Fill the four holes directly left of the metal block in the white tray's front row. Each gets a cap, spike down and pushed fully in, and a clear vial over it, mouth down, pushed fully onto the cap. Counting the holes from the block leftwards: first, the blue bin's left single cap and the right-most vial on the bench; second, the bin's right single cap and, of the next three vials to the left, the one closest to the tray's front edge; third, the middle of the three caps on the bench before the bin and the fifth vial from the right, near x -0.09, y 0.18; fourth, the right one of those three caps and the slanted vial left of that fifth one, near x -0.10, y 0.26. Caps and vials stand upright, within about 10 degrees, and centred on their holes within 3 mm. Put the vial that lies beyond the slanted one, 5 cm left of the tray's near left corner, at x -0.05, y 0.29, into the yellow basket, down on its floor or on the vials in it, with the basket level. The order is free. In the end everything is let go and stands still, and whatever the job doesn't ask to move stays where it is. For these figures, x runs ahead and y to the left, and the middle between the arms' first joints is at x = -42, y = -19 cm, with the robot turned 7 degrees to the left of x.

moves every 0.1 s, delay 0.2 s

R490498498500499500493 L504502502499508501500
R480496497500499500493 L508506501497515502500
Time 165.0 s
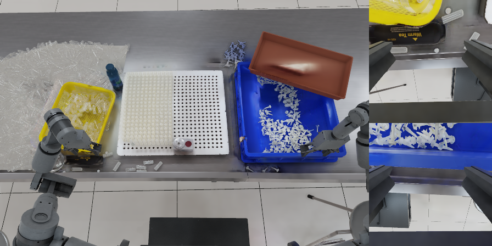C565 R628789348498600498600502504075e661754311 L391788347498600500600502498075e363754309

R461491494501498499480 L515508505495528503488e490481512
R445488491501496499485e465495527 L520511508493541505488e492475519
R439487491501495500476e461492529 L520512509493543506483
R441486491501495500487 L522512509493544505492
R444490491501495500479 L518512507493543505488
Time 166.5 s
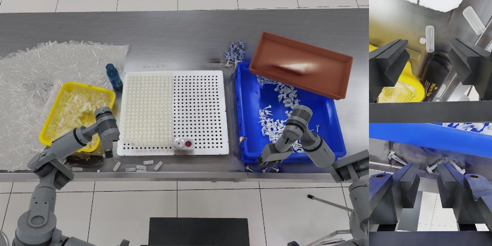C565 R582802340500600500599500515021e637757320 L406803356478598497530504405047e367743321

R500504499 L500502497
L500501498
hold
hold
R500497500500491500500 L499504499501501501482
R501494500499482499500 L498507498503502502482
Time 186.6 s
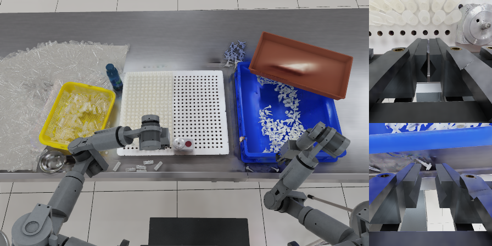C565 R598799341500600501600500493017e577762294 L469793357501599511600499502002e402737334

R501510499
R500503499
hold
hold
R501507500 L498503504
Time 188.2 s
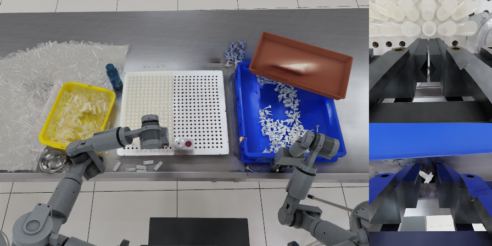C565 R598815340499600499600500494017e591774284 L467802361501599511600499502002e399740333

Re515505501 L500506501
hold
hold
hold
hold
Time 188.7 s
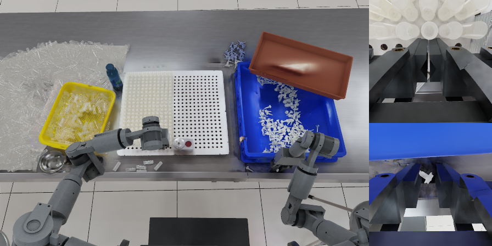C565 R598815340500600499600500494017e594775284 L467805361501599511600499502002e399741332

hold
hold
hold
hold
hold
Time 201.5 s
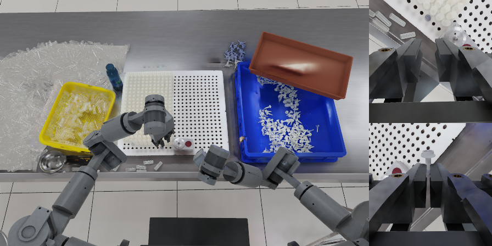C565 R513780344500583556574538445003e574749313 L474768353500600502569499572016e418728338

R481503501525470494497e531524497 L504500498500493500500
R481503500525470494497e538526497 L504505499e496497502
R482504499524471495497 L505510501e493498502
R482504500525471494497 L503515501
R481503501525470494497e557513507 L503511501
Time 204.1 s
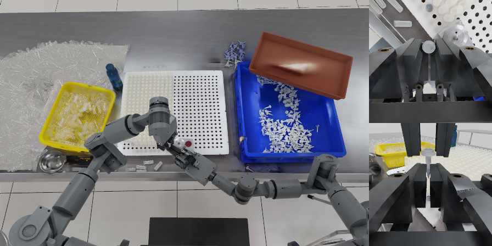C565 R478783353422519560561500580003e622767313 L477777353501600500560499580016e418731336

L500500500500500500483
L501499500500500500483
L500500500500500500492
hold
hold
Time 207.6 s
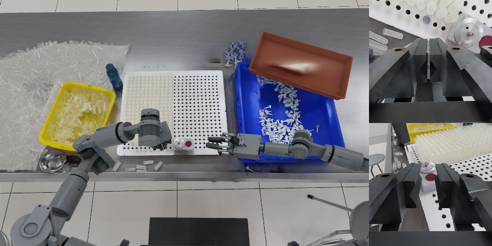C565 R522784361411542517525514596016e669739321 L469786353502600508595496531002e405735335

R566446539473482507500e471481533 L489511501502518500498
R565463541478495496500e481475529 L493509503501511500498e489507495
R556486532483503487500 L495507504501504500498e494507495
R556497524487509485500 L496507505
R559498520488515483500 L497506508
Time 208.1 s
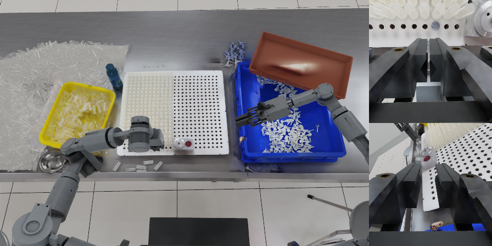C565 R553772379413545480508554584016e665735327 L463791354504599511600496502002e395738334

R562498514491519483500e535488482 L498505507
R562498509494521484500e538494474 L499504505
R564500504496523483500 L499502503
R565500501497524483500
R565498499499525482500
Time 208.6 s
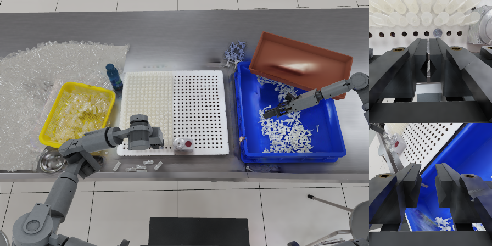C565 R586772386428569500555557561016e680725321 L463793357504599511600495502002e394738333

R565499497499525481500e529487471
R565498496499523480500e516494481
R565499497498523479500
R564499499494520477500
R563497501491519477500
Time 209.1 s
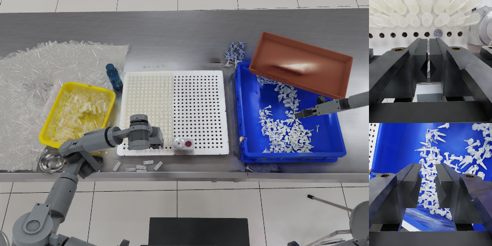C565 R621771384464590523592532522016e692717311 L463793358504599511600495502002e393738333

R554500504487517480500e470505534
R547504506484516483500e459510541
R530517504488510490500
R516524505494504496500
R509529503498502499500
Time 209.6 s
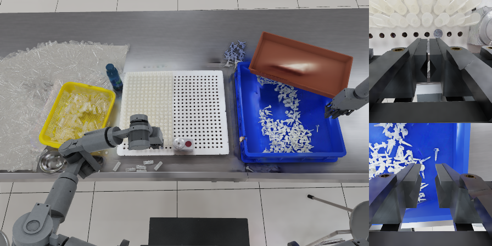C565 R648774386501600506600500490017e683717321 L463793358504599511600495502002e393738333

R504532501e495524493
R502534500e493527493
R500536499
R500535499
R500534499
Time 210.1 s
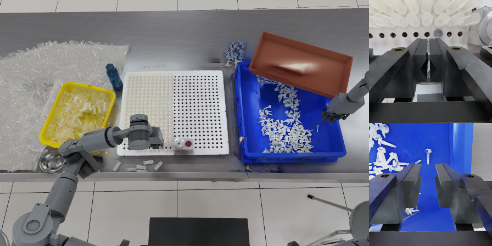C565 R651791387502600504599498488017e680725320 L463793358504599511600495502002e393738333

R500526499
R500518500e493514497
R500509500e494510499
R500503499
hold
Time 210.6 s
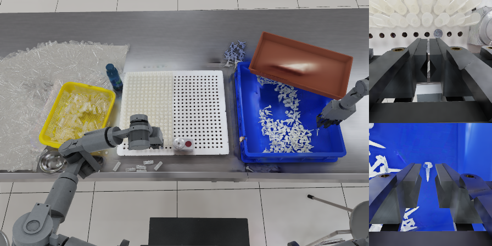C565 R651803388502600504599498489017e679731317 L463793358504599511600495502002e393738333

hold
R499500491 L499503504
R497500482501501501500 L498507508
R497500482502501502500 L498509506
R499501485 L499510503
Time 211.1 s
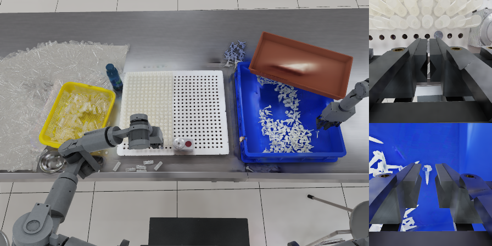C565 R650803384502600505599499488017e681732316 L462795359504599511600495502002e393739333

R500501492 L500509502
L500507501
L500506501
L500506500
L500509500
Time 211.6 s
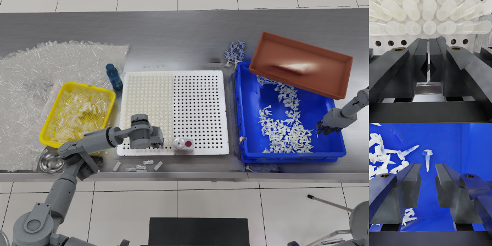C565 R650803380501600506599500488017e684733311 L462799360504599511600495502002e392740332

L500511501
L500511501
L501509501
L500505501
hold
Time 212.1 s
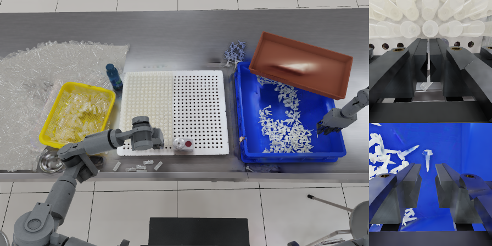C565 R650803380501600506599500488017e684733311 L462804361504599511600496502002e391742330

hold
hold
R499508501 L500500500500500500514
R499517502 L500500500500500500508
R499520501 L500500500500500500506
R500521500
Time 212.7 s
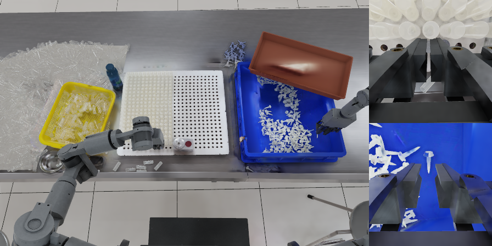C565 R650806381500600506599500487017e684734311 L462805361504599511600496502010e391742330

R500516500
R500512500
R500509500
R500508500
R500505500
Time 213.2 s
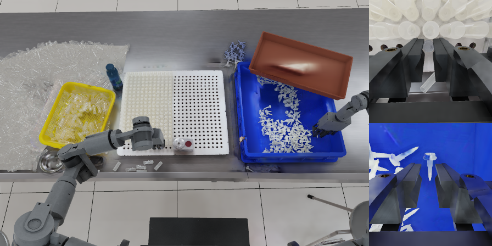C565 R650814381500600506599500487017e683736310 L462805361504599511600496502010e391742330

hold
hold
hold
R500500500501500500484
R500499500501500500484
R500500501500499500491
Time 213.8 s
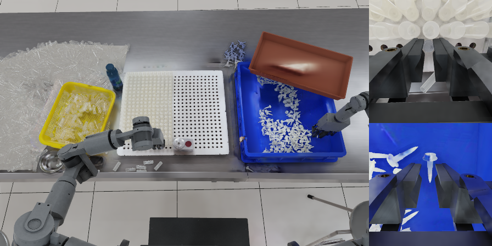C565 R650815381501600507599500487009e683737309 L462805361504599511600496502010e391742330

hold
hold
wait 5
R500490499 L500496499
R500480499 L500492499
R500465499 L500484498
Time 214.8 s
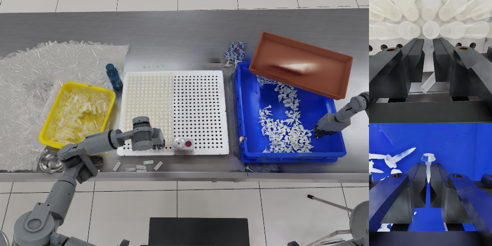C565 R650815380501600506599500488004e683736310 L462805361504599511600496502010e392741331

R500453499 L500476498
R500450500 L500473498
R500449499 L500472497
R494454498 L504472496499492500500
R488459497 L509472495498483500500
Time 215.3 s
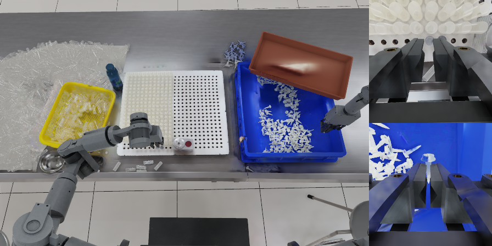C565 R650791379501600506599500488004e685730312 L461793360504599511600496502010e395737334

R473473494508494506497e502505494 L515470492497477500500
R460485493515488511497e516513473 L517469491496472499500
R451498487514486515497 L518469491497471499506
R443503485512484517497 L518470491497472500506e537491502
R441505483509482518497 L516473492497476499507e532490502
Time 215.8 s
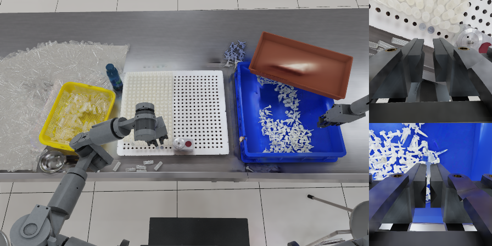C565 R632778377483596522599516504004e687730309 L468777356501600506587496549011e408731337

R441505484507482518497 L514477493497479499500
R441504484506481518497 L510486496498483500500
R439504484505480518497e484531488 L508493497498487500500
R439503484505480517497e477534495 L506500498499493500500
R439503484505480516497 L506505499500498500500e498497502
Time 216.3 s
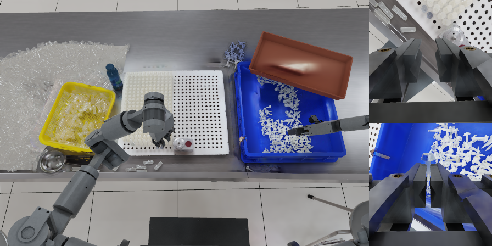C565 R599779368445580522579543543004e688741296 L475767352500600501562499579016e419727338

R440503485507482514497 L505511500e495499501
R439502485509483514497 L504515501
R439502485511485514497 L503512501
R439502485512487513497 L501507500
R440503485514490511497 L501503500
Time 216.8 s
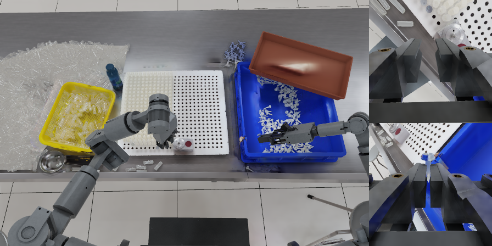C565 R566780361420559510545550574004e674758293 L478772352501600501560499580016e420728338

R440503486516494511497e462532479
R440503486516498510497e462533470
R439503485516501509497
R441501486517505508497
R440502485517508507497
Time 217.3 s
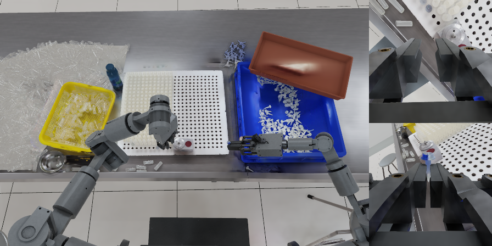C565 R534781353409538516529532590004e654773280 L478772353501600501560499580016e420729337

R440503485516512505497
R440502486515515504497
R441502486513516502497
R443502488511517501497
R452499496508512502497
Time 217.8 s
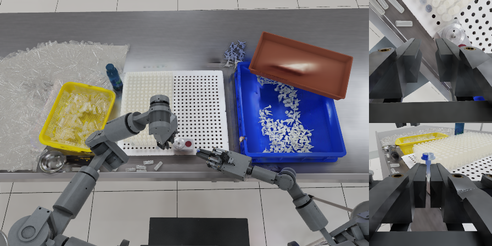C565 R502783347414522547549506587004e629783256 L478772353501600501560499580016e420729337

R462499504504508501497
R469498512502504500497
R470498516
R479497515
R486497510e494501519
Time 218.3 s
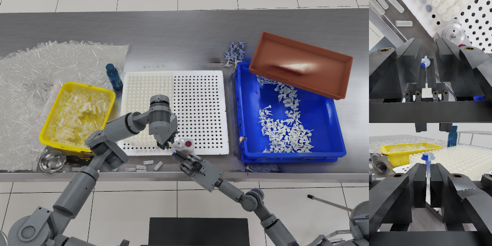C565 R481784349421517559560501580004e605783243 L478772353501600501560499580016e420729337

R493499505e501502514
R498500502
hold
hold
hold
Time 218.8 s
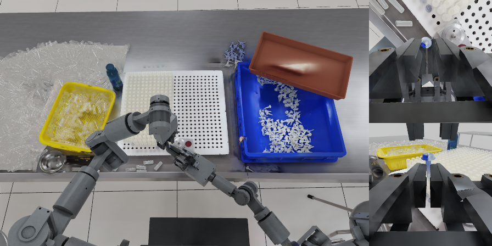C565 R477782352421516559560501580004e601783249 L478772353501600501560499580016e419729337

hold
L498504499
L497508498
L497508499
L498507500
L499507500
L500507500
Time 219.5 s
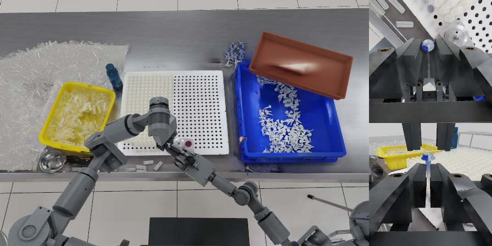C565 R477782352421516559560501580004e601783249 L477776352501600500560499580016e418731337

L500504500
hold
hold
hold
L501500500500500500483
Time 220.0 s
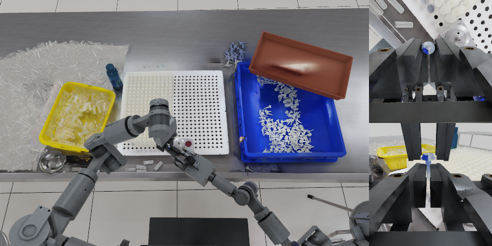C565 R477782352421516559560501580004e601783249 L477777352500600500560499580016e418732336

L501500499500500500483
L500500499500500500492
hold
hold
hold
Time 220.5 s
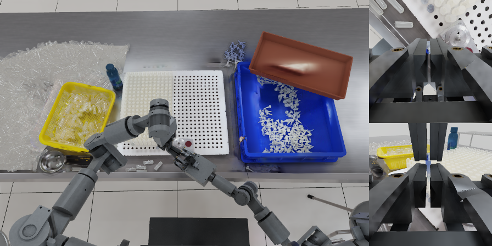C565 R477783352421516559560501580004e602783249 L477778352501600500560499580003e418732336

hold
hold
hold
hold
R500500500500500500515
R500500500500500500515
R500500500500500500513
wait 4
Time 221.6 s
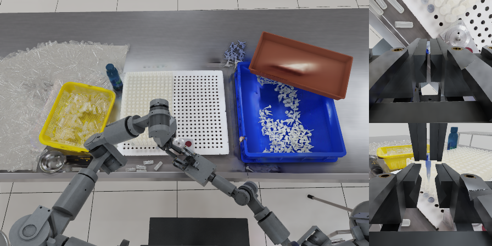C565 R477783352421516559560501580016e604783248 L477778352501600500560499580003e418732336

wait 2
R508499494
R517498488
R529498481
R539498476
R541500490494510501500e506492453 L500502501500504500497
R540501506489521503500e466477433 L499503501501508500497
R542500520487527503506 L498508501502515501497
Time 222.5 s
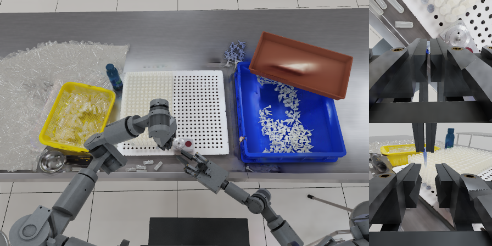C565 R494782345425518563565504576016e608781237 L477778352501600501562499578003e417732336

R545500530484531504506 L498513501502523503497
R546498532483532505508 L497515502502528503497
R559497543483537502505 L496516502503531503497
R574492553481542503507e484518578 L496516502503529503497
R584487559480545505505e476513597 L497515502502527502497
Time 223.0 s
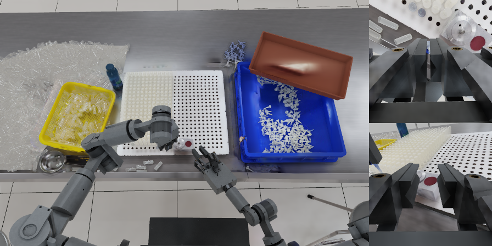C565 R510785354455536582589524539023e592774229 L476784353498600506591500541003e414732336

R581484556481540506507e471502599 L497512502502522502497
R562487545483529506505e471489586 L497510502502517502497
R549493537482522508507 L498508504501511501497
R547494537482520509505 L498506505501505500497
R547496536482518511507e495475576 L497506506e498505498
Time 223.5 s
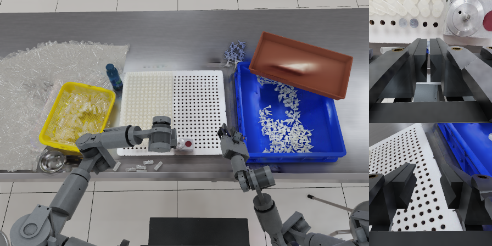C565 R546781380502564577588535469030e582773269 L474791354497599510600502504003e410733336

R546495536483517513505e512474583 L496506508e499505498
R550494538482518513507 L498505507
R548495536481518514505 L499504505
R547494536482519515507e527456571 L499502502
R547494537481519514505e536452568
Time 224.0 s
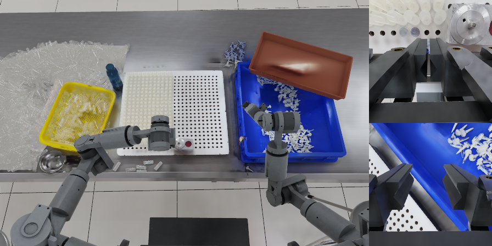C565 R572780398505588547563534430038e581755306 L473793357497599511600502502003e408734336

R546498535481519512507
R539501529482520510505
R527511522488513506505
R517520515495505503500
R508528507
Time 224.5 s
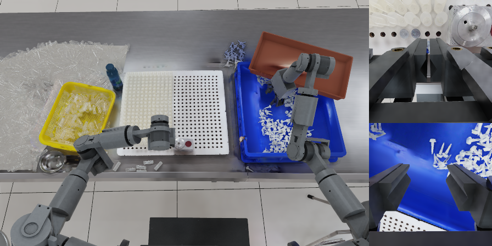C565 R592781415496599517529517406044e595734333 L473794357497599511600502502003e408734336

R503531504
R500533502e510515495
R499533502e510514495
R500526501
R500517501
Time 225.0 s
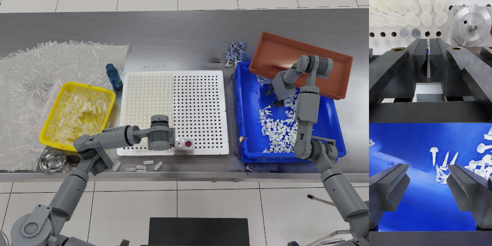C565 R594798417495599515528515405045e600735334 L473794357497599511600502502003e408734336

R500508500
R500502500
hold
hold
R501500499500495497500 L499503505
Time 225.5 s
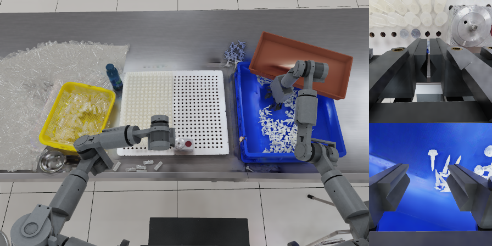C565 R594802418496599514528515405045e601737333 L473794357497599511600502502003e407735336

R501501499500489494500 L498507509
R502501499501479489500 L498509507
R504500499501470484500 L499510503
R503501498501473485500 L500508501
R503501498501477488500 L500506501
R502501499500484492500 L499506501
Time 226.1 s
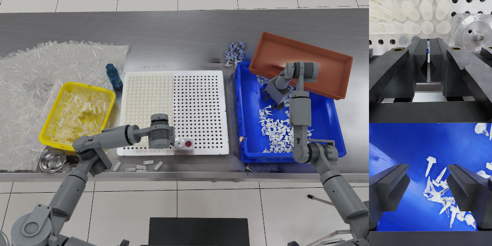C565 R595803417510598517565506425045e599739332 L473798360498599511600502502003e406736335

R501501499500492495500 L500507500
R501500500500496497500 L500509501
L499511501
L499510501
L500509501
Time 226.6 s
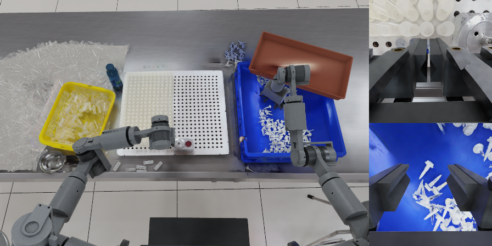C565 R596803417516597520577500437045e598741330 L472802361498599511600502502003e406737334

L500505500
hold
hold
hold
R500504500500500500487 L500500500500500500514
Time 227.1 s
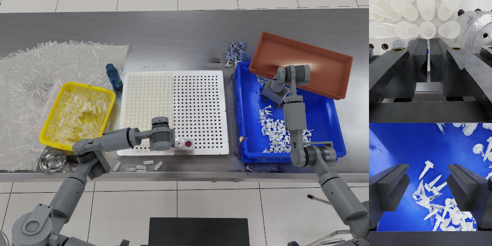C565 R596803417516597520578500437045e598741330 L472804361498599511600502502003e405738334

R501507501500500500487 L500500500500500500508
R501510503501499501487 L500500500500500500506
R502514503
R503517503
R503517503
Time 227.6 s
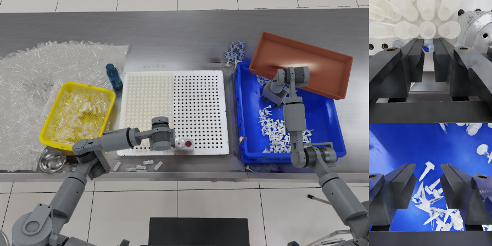C565 R597807418516597521578501438029e599743329 L472804361498599511600502502010e405738334

R502513502
R501509502
R501507502
R502507502
R501504501
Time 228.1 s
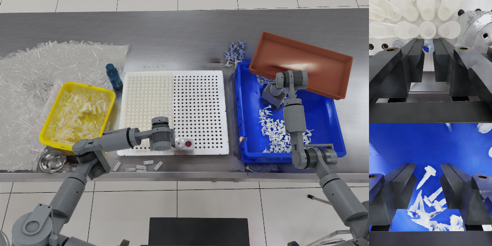C565 R598814419516597521579500438029e600744329 L472804361498599511600502502010e405738334

hold
hold
hold
R500499500500500500471
R500498500500500500471
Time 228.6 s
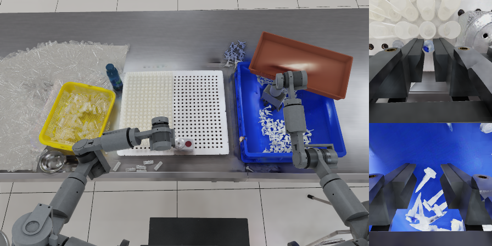C565 R598815419516597521579500438029e600744329 L472804361498599511600502502010e405738334

R499500500500500500483
R500500500500500500494
R500499500500500500494
R500499500500500499494
hold
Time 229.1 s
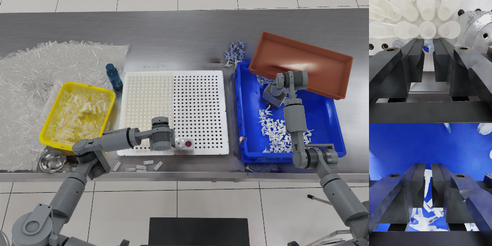C565 R599814419516597521578500438007e601744329 L472804361498599511600502502010e405738333

hold
hold
hold
R499490498
R498480496
R495467494
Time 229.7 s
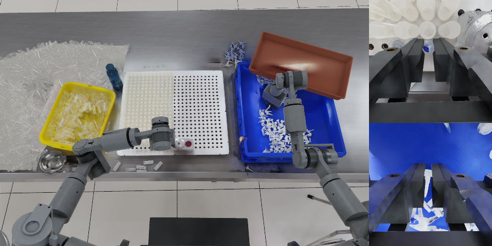C565 R598814418516597520578499438007e600743329 L472804361498599511600502502010e405738333

R493455491
R493451491
R494452492
R491454489
R488455486
